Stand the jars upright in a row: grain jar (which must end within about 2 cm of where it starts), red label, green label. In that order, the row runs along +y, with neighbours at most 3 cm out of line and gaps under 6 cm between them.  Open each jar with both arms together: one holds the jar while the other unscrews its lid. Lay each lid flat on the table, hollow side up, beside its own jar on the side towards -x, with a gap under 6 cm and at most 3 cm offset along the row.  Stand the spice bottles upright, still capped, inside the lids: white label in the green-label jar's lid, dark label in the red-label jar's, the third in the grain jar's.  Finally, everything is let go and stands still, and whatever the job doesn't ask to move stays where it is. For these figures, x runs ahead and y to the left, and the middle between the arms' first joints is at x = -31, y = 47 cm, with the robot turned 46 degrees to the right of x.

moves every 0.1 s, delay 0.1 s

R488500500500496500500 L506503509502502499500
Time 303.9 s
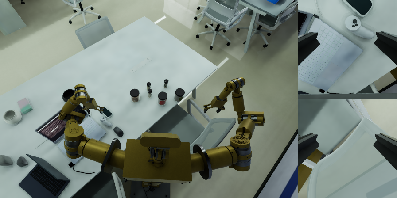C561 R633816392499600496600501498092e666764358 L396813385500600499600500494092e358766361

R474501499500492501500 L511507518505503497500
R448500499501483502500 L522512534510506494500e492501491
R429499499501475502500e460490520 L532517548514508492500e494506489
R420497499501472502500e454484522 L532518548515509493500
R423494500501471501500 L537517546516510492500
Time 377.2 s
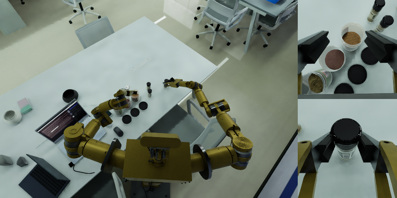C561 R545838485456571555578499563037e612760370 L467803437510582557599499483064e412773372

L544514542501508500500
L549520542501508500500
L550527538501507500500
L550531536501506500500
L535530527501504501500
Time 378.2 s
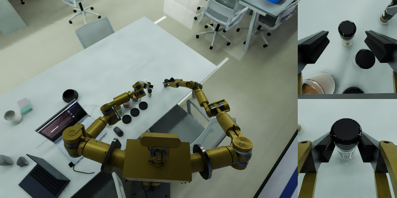C561 R545838485456571555578499563037e612760370 L501824466520580556594500466064e430764373

Le495499502
L498499502
hold
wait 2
R500492500 L500505505
R499485499 L501510509
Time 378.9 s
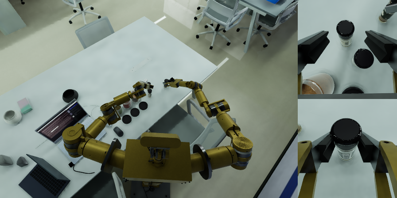C561 R544838484455571555578500563037e613761369 L502824467521580556594500465064e430763373

R495480485500498500490 L502518513
R489478470500495499490 L504523516
R484487458501492498490 L504520513
R478494449501491499490 L505515510
R474498446500490498490 L504509506
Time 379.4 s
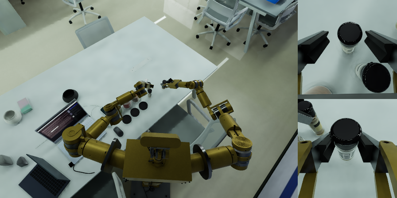C561 R537827471451571551573500569037e621767367 L503834474520580556594500466064e436761372

R472498448500491499490 L502505503e503496500
R468496451500491500490 L501502501e498498502
R466498451500490499490 L498499502
R462498453500491500490 L499500501501500500460
R458498453500491500490 L500499500500500500460
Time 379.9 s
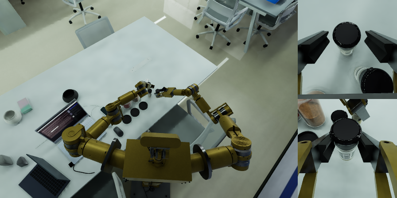C561 R519825445444572542560500580037e622774363 L505835475521580556594500465058e439758371

R456499455500490500490 L500500500500500500460
R453498456500490501490 L500500500500500500462
R450499458500491501490 L500501499500500500462
R448500459500491501490 L500500500500500500462
R445501460500491501490
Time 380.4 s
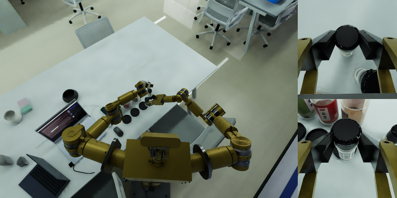C561 R494825422438571532546500589037e610775359 L505835475521580556594500466039e439758371

R443501461501490501490
R453509469500492501490 Le495497503
R465519478499495501490 Le495497503
R482522488 L497499502
R495521494
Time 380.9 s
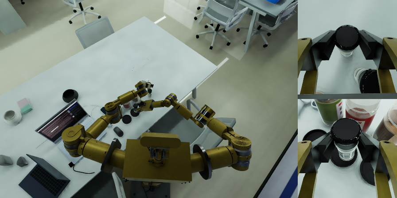C561 R472831410433570524533499594037e595774355 L505835475521580556594500465039e438757372

R500514498
R500508498
R499502500
R500501500
R500500500501500500530
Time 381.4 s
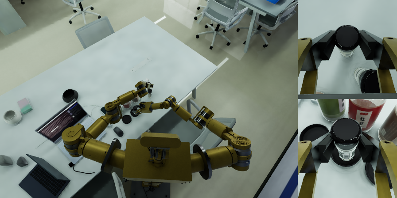C561 R471837409434571524533500594037e594775353 L505835475521580556594500465039e438757372

R500500500501500500530
R500500499500500500526
R500500500500500500507
hold
hold
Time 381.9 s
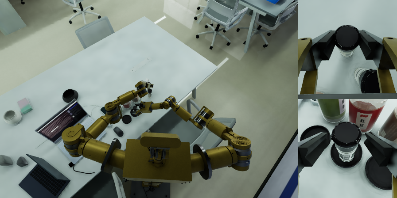C561 R471836409433570524534499594065e594775353 L505835475521580556594500465039e438757372

hold
R504494499 L500492500
R507488498 L500484500
R515477497 L501467501
R522466494 L501453501
R532465497500501499500 L502445502
R539467499500503498500 L502443501
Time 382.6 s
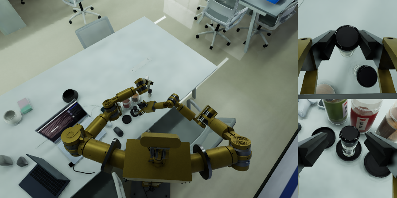C561 R478825404433571523534501594065e601776356 L504821474520581556594501465039e435752376

R549473500500506496500 L506446493501503499490
R557477500499507496500 L508450486501504499490e487479510
R560479501499507496500 L506463475500505499490
R561481502500508495500 L505472467501506500490
R558482502500508495500 L500490459501507500490
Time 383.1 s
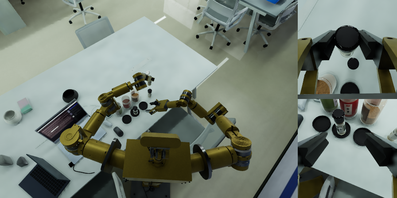C561 R509811401443577529547501588065e619773362 L507796463525581554591500458038e427745380

R556482501500508496500 L495505453500508500490
R540486502500506497500 L486523448499508500490
R525491503500503498500 L480534445500508500490
R512495501 L476548449500507500490
R504499502 L475558454499505500490
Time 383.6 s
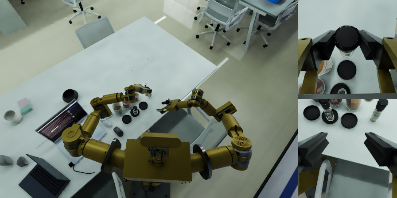C561 R526805400449580532554500584065e629769366 L501805439532580551584500446038e412758379

L479560467499503500490
L486558479
Re504493504 L491546489
Re505492504 L496534495
L499519499
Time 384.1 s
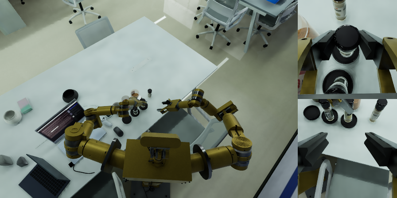C561 R527805400449580533554500584065e630768366 L493831427535580549582500443039e398776369

L499510499
L500503499
hold
L500500500500501500528
L500500500500501500528
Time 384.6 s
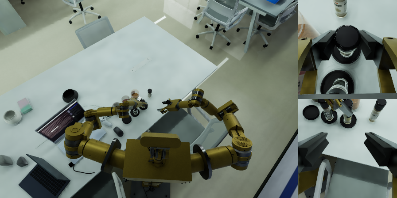C561 R527805400449580533554500584065e631767367 L493834427534580549582500443039e397778368

L499500501500500500525
Re502496502 L500500500500500500507
Re502496502
hold
hold
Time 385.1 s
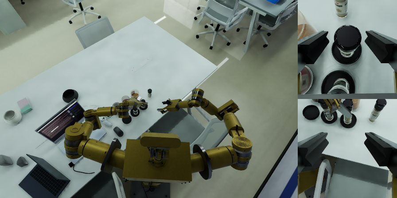C561 R527805400449580533554500584065e632766367 L493834427534580549582500443065e396778368

hold
L499494500
L497489500
L498478500
L499468499
L517463515500502500500
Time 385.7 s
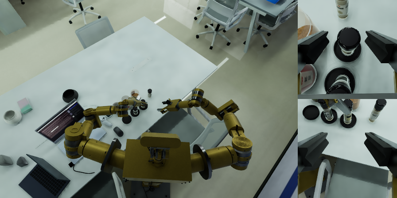C561 R527805400449580533554500584065e632766367 L491827426534581549582500443065e399773371

L533462530499503501500
L534469541499504501500
L530479546498505501500
L507498535498504501500
L490512523499504501500
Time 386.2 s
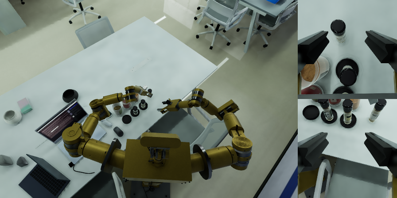C561 R527805400449580533554500584065e632766367 L505816442536583543577500436065e411760379

L488523515
L494524511
L498518505
L501512502
L502505501
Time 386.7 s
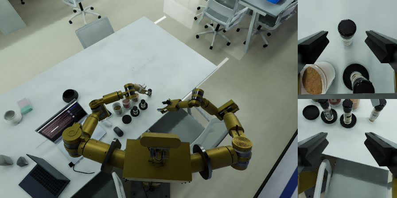C561 R527805400449580533554500584065e632766367 L502825449536584541576500435065e410761378

hold
hold
hold
L502506503
L505512505
L508520508
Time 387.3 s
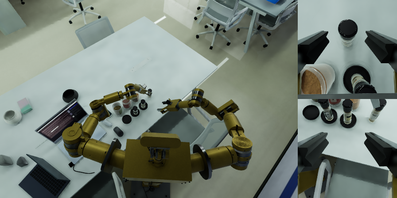C561 R527805400449580533554500584065e632766367 L503827450536584541576500435065e411762378

L510525510
L509522509
L507517507
L505510504
L503506501
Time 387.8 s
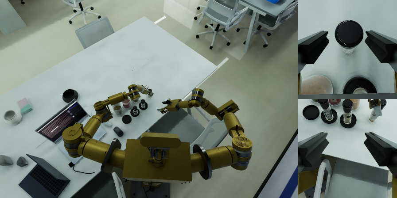C561 R527805400449580533554500584065e632766367 L507837455536583542576500435065e418763376

L501503500
hold
L500500500499500500460
L500499500499500500460
L501499500500500500460
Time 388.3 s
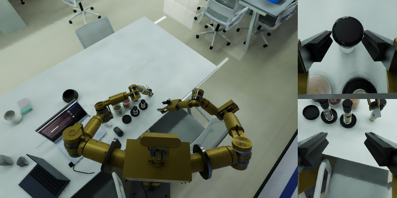C561 R527805400449580533554500584065e632766367 L507839455536584541576500435046e419763376

L501500500500500500462
L500500500500500500462
L500500500500500500462
hold
L500492500
L500483500
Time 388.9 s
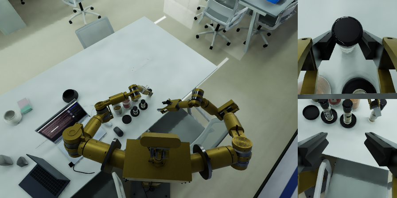C561 R527805400449580533554500584065e632766367 L507838455535584541576500435038e419763376

L507477477500505501490
L513476454499510502490
L515482438499514502490
L514487429499516502490
L507491431498517502490
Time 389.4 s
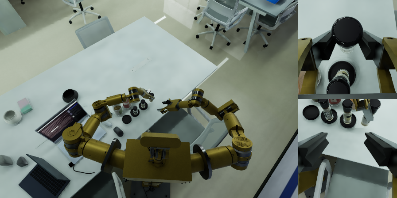C561 R527805400449580533554500584065e632766367 L512828433539586533563502422038e414762377

L502492437498517501490
L494492445499517501490
L489493449499517501490
L481494457499516500490
L476495463499516500490
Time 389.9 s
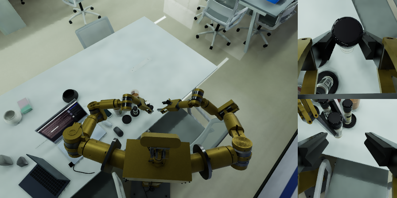C561 R527805400449580533554500584065e632766367 L509824401545588517534500406038e404765377

L468496470499516499490
L462495475500516499490
L453498483500515499490
L449498489499515498490e451503482
L441499497499515498490e449501478
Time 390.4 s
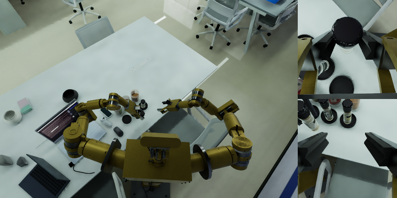C561 R527805400449580533554500584065e632766367 L490821386550587500500500400039e383765373

L436500500499515497490
L438507507500511497490
L443513510500508498490
L461524507499505499490
L477532506499502500490
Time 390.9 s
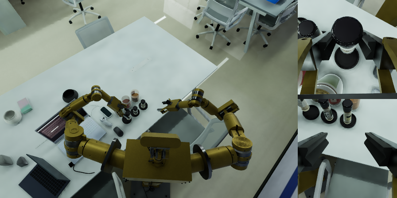C561 R527805400449580533554500584065e632766367 L461825388552584487474501403038e360765363

L489531500
L497525499
L500515498
L499508498
L500503500
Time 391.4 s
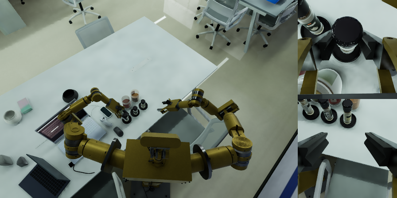C561 R527805400449580533554500584065e632766367 L457837389552584485473499404038e358768359

hold
L500500500500500500528
L500500500500500500528
L500500500500500500525
L500500500500500500507
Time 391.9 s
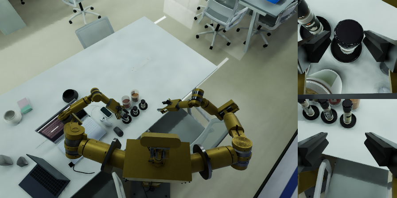C561 R527805400449580533554500584065e632766367 L457837389552584485473499404061e358768359

hold
hold
L498495500
L495489501
L490478504
L486468505
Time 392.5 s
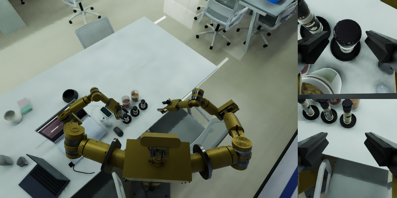C561 R527805400449580533554500584065e632766367 L455834389552584484472499404065e357767359

L484465506
L484465507
L488474506
L493483505
L497492503
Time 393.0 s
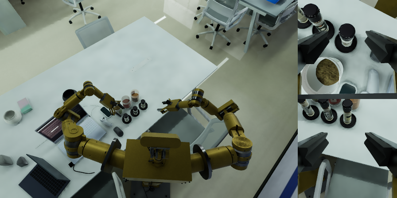C561 R527805400449580533554500584065e632766367 L448819391552584484472500404065e354760361

L499498502
hold
hold
hold
hold
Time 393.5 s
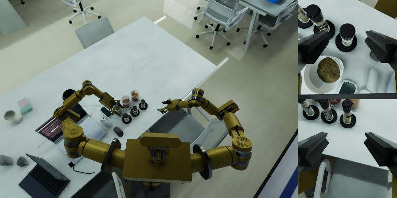C561 R527805400449580533554500584065e632766367 L448818391552584485472500404065e354759361

hold
hold
hold
hold
hold
